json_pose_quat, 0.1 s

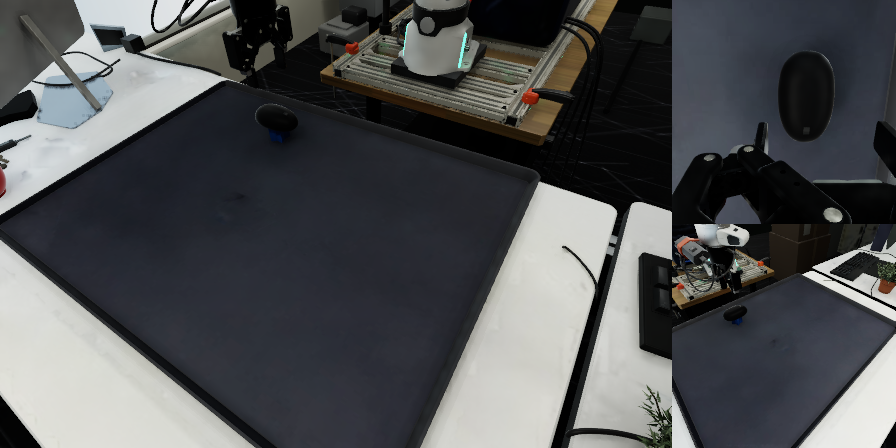R 409 -160 144, 0 -1 -100, -100 0 0, 78. Camera 887 350 488, -52 -41 -75, -56 82 -6
{"arm": {"position": [0.409, -0.160, 0.144], "rotation": [0.006, 0.707, -0.707, 0.004], "gripper": 0.078}}

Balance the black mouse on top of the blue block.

{"arm": {"position": [0.410, -0.160, 0.143], "rotation": [0.004, 0.707, -0.707, 0.000]}}
